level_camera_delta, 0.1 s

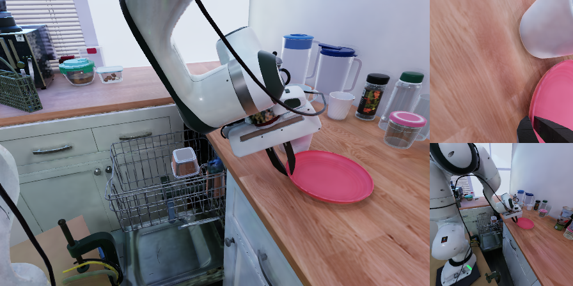R 176 363 469, 43 90 -4, 90 -43 -9, 8. Camera 389, 0 52 85, 100 1 0

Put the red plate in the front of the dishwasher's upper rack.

R503506502500501501492
